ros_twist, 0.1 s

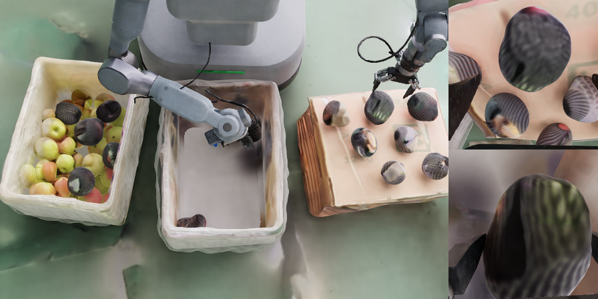R 205 88 115, -32 21 -92, -88 -42 21, 92. L 148 528 299, 20 -16 -97, 12 98 -14, 101. Camera 933 -4 1924, -34 1 -94, -2 100 2

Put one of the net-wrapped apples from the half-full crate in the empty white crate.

right_twist: {linear: {x: -0.001, y: -0.004, z: -0.006}, angular: {x: 0.00, y: 0.00, z: 0.00}}
right_gripper: {position: 0.080}
left_twist: {linear: {x: 0.004, y: 0.001, z: -0.017}, angular: {x: -0.01, y: -0.03, z: -0.11}}
left_gripper: {position: 0.101}
